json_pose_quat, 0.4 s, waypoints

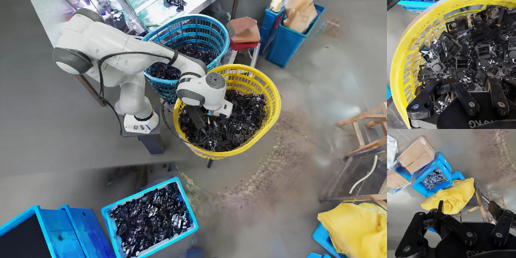R 320 -617 974, 45 -11 -88, 28 96 2, 88. L 292 194 836, 0 0 -100, -9 100 0, 49. Camera 71 -149 1688, 15 37 -92, 93 -38 0
{"right": {"position": [0.320, -0.617, 0.974], "rotation": [0.240, 0.140, 0.960, -0.022], "gripper": 0.088}, "left": {"position": [0.292, 0.194, 0.836], "rotation": [0.002, 0.043, -0.999, 0.002], "gripper": 0.049}}

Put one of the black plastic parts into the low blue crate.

{"left": {"position": [0.292, 0.194, 0.829], "rotation": [0.001, 0.043, -0.999, 0.001]}}
